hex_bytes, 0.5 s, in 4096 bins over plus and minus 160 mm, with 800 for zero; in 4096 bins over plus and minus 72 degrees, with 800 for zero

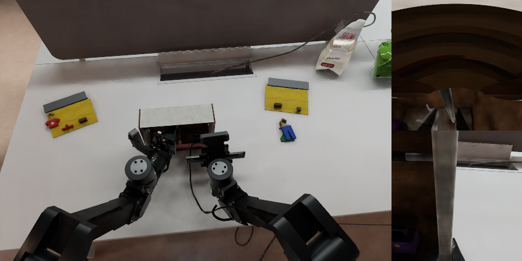R 47 687 376, -10 21 97, 100 0 10, 9. L -66 624 374, 37 1 93, 0 -100 1, 16. Camera 748, 0 86 51, 100 0 0

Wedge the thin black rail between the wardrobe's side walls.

8088057F87FA80F808FFF8007FC7FD7FA814801D22
